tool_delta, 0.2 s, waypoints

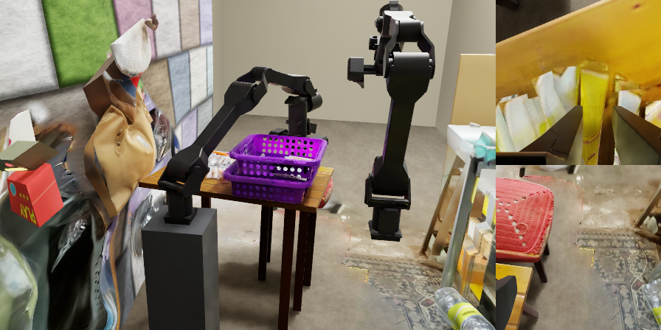R 361 187 1227, 12 67 73, 99 0 -17, 86. L 158 443 1352, 4 100 5, 79 0 -62, 16. Camera 456, 0 32 95, 100 0 0

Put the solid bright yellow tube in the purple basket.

R500500500500500500500 L499500508500499500501
